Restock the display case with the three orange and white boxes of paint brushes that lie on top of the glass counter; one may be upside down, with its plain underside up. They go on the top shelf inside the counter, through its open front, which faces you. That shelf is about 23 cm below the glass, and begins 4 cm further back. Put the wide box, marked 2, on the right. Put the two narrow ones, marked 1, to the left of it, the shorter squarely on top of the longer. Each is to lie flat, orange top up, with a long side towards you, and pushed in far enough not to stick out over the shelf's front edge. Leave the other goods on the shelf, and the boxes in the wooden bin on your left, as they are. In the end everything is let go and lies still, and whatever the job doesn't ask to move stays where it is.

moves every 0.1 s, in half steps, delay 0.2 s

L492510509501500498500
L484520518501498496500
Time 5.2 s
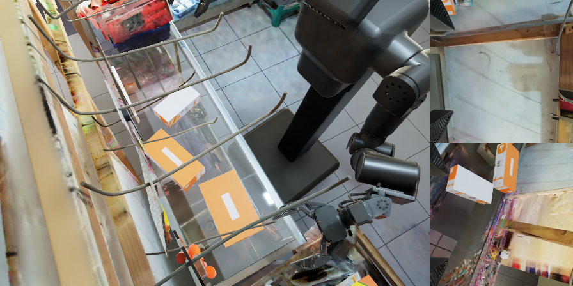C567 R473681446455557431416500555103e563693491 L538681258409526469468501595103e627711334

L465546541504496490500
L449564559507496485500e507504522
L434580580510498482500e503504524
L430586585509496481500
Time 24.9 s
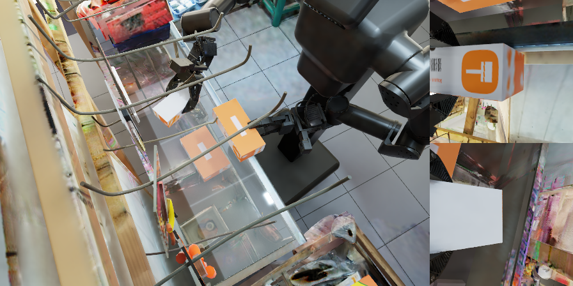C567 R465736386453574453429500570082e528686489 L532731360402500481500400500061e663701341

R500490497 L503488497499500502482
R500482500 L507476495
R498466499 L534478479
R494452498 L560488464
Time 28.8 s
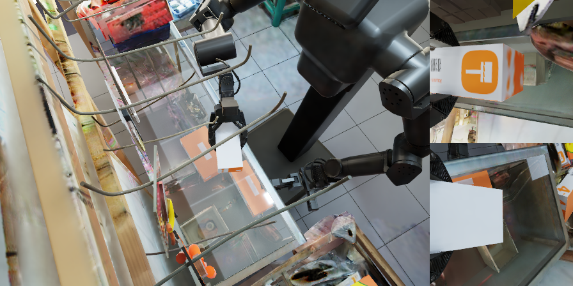C567 R518728335506574433400500491082e507689453 L547781318401505484496400498061e653703328

R600506430500468500490 L493516499501500498525
R599506432500470500490 L497510500501500498525
R584506440500474500490 L498504499501498498521
R573510449500478500490 L503506500501498498508
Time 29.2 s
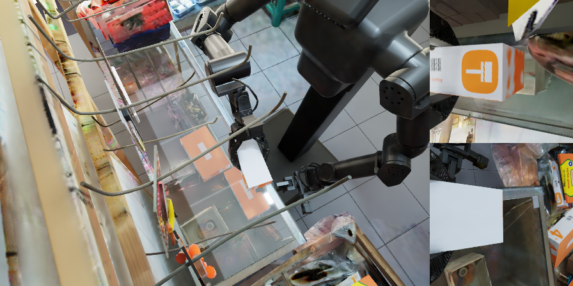C567 R538729321522574436405500468082e505688437 L543785316401505484495400498070e647706329

R544520467500486503490 L512506510501492496500
R527528481502492501490 L518508519502484491500
R511530494 L531508537503474487500
R505524497 L540506548505466485500
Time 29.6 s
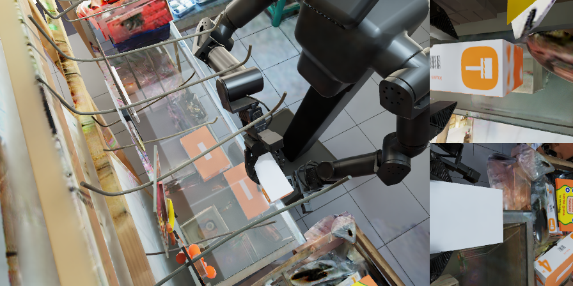C567 R550732312530574440410500456082e506687425 L543785316402506480494400498084e648706331

R501516498500498500522 L536506547506474490460e532500576
R502510501500498500522 L525508535507484492460e520498560
R497506503500500500519 L520510507502482491460
R495506503502502501509 L512508505502482491460
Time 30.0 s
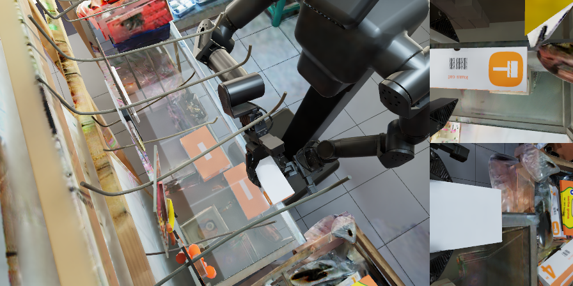C567 R552735311531574440411500454089e506687425 L548784323408513463488401495068e654706342

R496492507 L502508504504490495469
R498474511 L499506502503496497480
R487446521498502499500 L498508496501498496492
R473428532497506500500 L495504496
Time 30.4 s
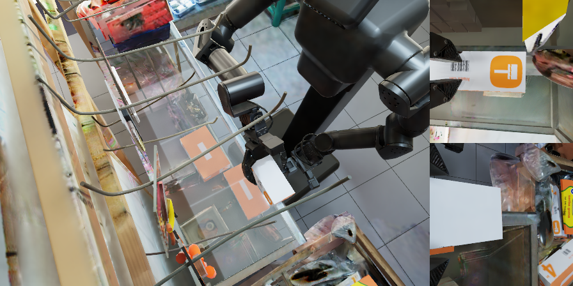C567 R551734312530574440411500455104e506687425 L549785324412516455486401493021e655706348

R442438558494522500500 L487504491
R425456583491534498500 L478504486
R415478604491540498500e512522640 L466504481
R416482607491540498500e514504649 L459504477
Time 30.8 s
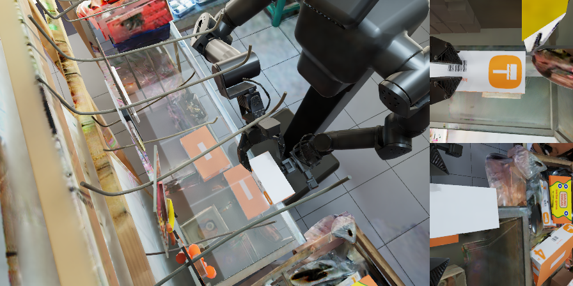C567 R544721320524572435407498464104e505687433 L547785322412517455485401492017e653707348

R409484609491540498500 L453502475
R411484609491542498500 L453502475
R417488608494540498500 L465502480
R423490605494538498500 L475504486
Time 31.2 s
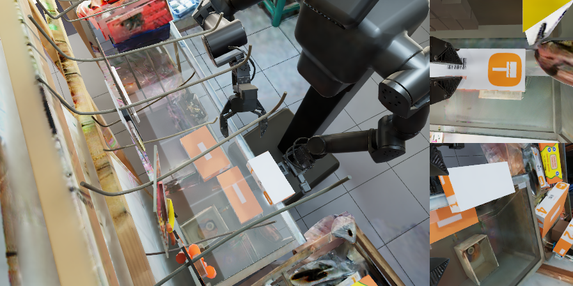C567 R526715341505566425400498492104e509687462 L539785318412517455484402492017e648708346

R433494590496532499500 L490506494
R450502576498524499500 L497506497
R468504552501516498500e533464557 L503506500
R483508535503510500500e525482532 L503506500
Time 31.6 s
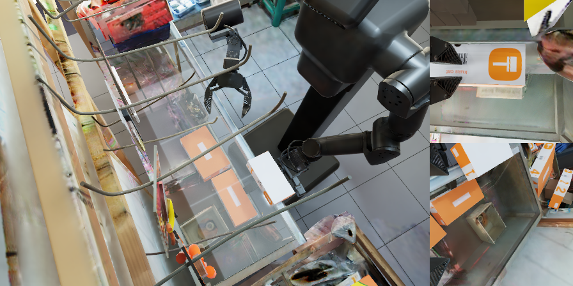C567 R511711358487561422401499516104e516677488 L534785316412517455485401493017e645709345

R494504516 L503506500
R499506510 L503506500
R499504504 L503506500
R499504504 L502504501
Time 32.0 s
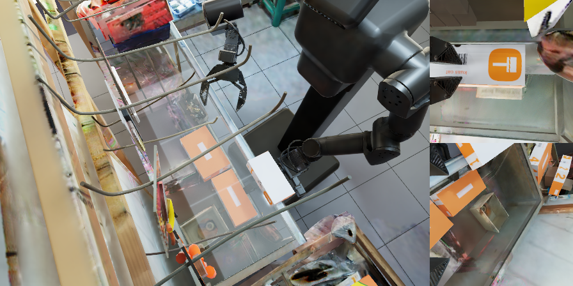C567 R507711364482561423403500523104e520672495 L534785316412517455485401492017e645709345

R500504503
R500504503
hold
hold
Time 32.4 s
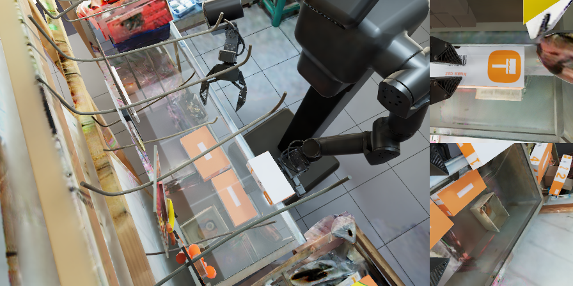C567 R507711364482561423403500523104e520672496 L535786316413518455484402492017e645709345

L513500506
L526498512
L561480521499500502540
L587462528499500504540
L603438525498500506540
L606416521495500506540
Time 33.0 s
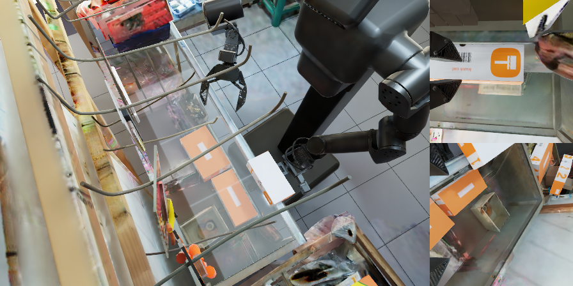C567 R507711364482561423403499523104e520672496 L541782319412515455486401493035e652707346

L580390506495500509540
L554376496495502509537
L526370488494502510523e571440495
L515376486494500510511e558446503
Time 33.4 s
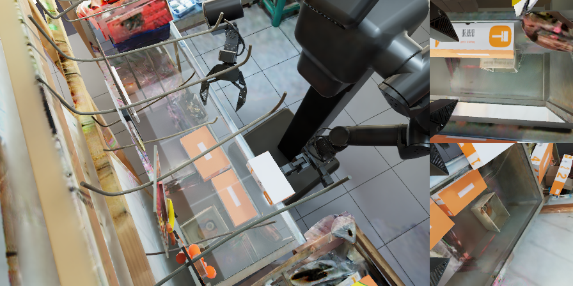C567 R507711364482561423403499523104e520672496 L557762321411508454493400496086e670697344

L510400488498498506500
L504418493499500504500
L501444496
L500466497
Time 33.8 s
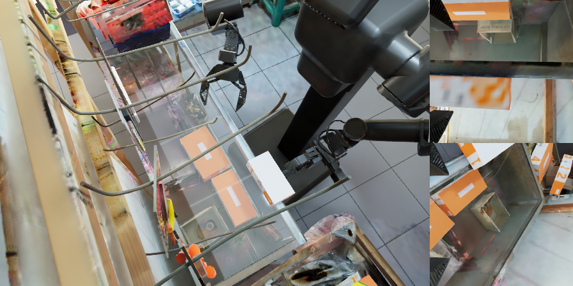C567 R507711364482561423403499523104e520672496 L558739319411501454499400499103e680688342

L501484498
L504494498
L504500498
hold
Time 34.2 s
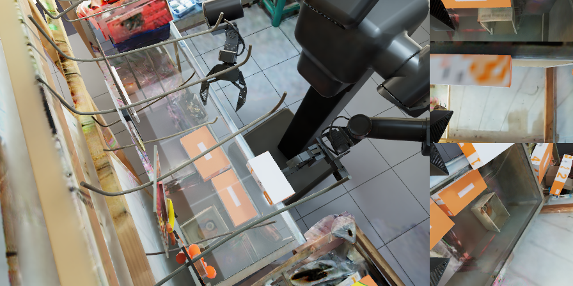C567 R507711364482561423403499523104e520672496 L558733319411500455500400499103e682685341

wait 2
L494498495497500500474
L484498491497498500474
L479500487500498500478
L479498490502500501491
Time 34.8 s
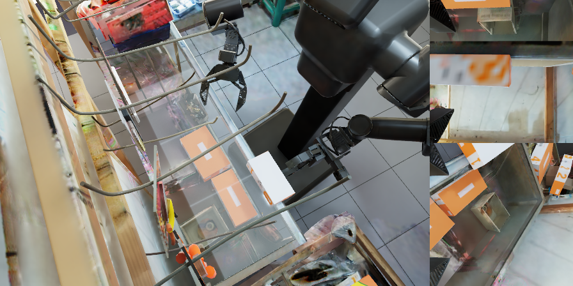C567 R507711364482561423403499523104e520672496 L558733318411500455500400500093e682685341

L481498494502500501460
L481498491500500500460
L487500497500500500460
L494500500499500502474
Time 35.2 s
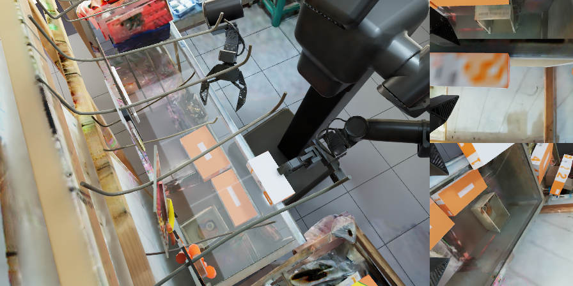C567 R507711364482561423403499523104e520672496 L554733316411501454500400500061e680687341

L496500502499500502482
L496500502500500500482
L503488505502500501482
L509478508
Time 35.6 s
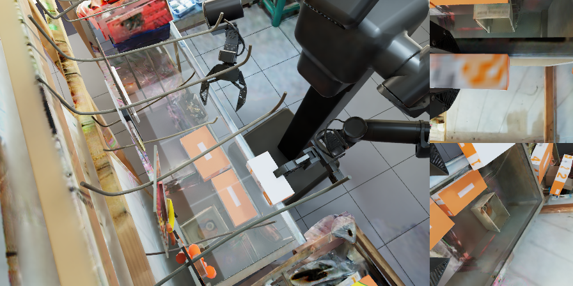C567 R507711364482561423403499523104e520672496 L553733316411500454500400501044e679688341

L537484521
L562494532
L568506538500502497490
L562506535
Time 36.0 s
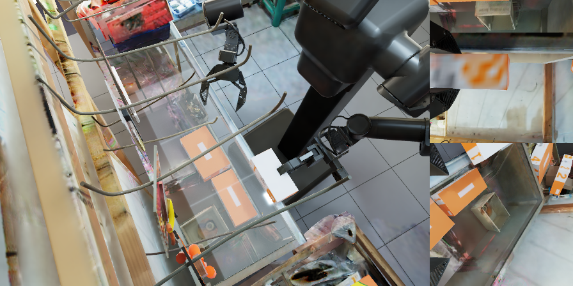C567 R507711364482561423403499523104e520672496 L558730318411499454501400500044e682685341

L544502525e524470515
L528502516e517478514
L515500505
L504498501
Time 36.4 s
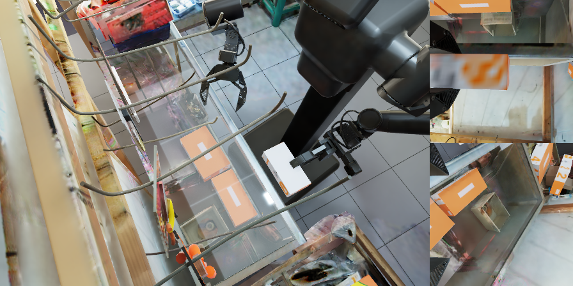C567 R507711364482561423403499523104e520672496 L569731324411500454500400500044e687678343

hold
L498496499
L498496499
L500496500
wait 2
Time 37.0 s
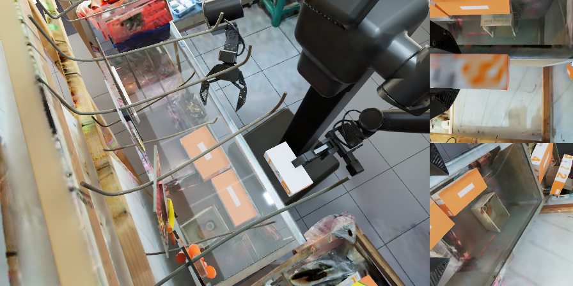C567 R507711364482561423403499523104e520672496 L570732324411501454499400500044e688677343

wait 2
L499502502494502498490
L499504502487502494490
L501514498469500484490
L500518500456498478490
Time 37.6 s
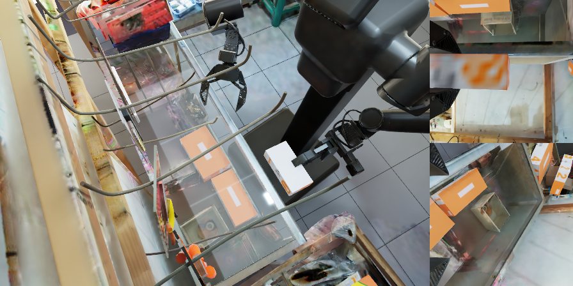C567 R507711364482561423403499523104e520672496 L570731325411500455499400504044e688678344

L499526502447498473490
L497528500440498469490
L498530499438498468490
L500528497438498468490e478524550
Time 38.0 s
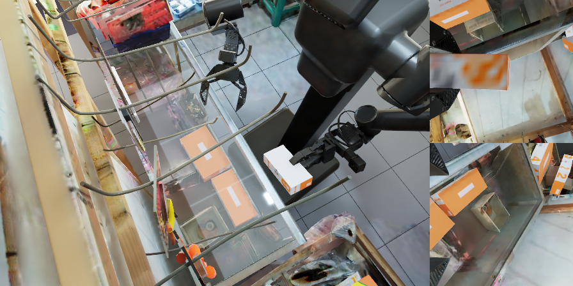C567 R507711364482561423403499523104e520672496 L570734325410500455482409538044e685682349

L501528493435498468490e480520554
L506532490437494466490
L506532490438494468490
L505526488437496469490
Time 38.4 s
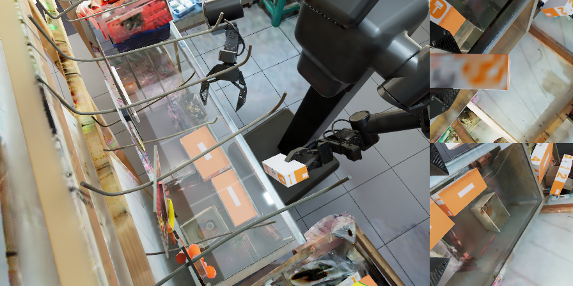C567 R507711364482561423403499523104e520672496 L569739326410500457464443574044e681687358

L505526485437496469490
L505526485437494469490
L505524485437494469490
L505524485437494469490e495504506
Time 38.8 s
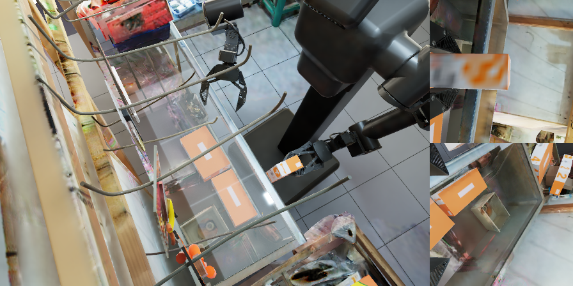C567 R507711364482561423403499523104e520672496 L569745327410500457457493590044e676689366

L506522484437494469490e504500493
L499514492438500470490
L501516490437498472490
L502518491437496472490e506496500
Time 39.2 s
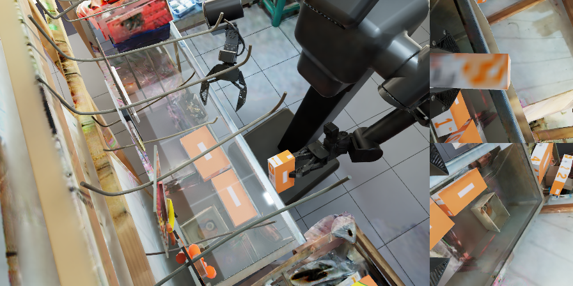C567 R507711364482561423403499523104e520672496 L569751327410501456461545580044e674690369

L498518490438496470490e511494491
L493514502438502470490
L496516505440500472490
L497516500440498472490
